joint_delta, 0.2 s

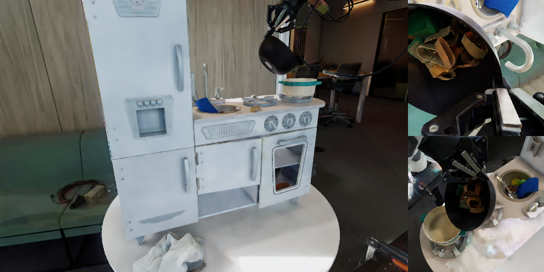R joints -25 7 7 -78 32 107 2, 681 -97 253, 49 38 -78, 27 79 56, 4. Camera -15 543 176, 84 -43 -32, -47 -88 -4

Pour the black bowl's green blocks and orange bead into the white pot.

R446479475443665490423496
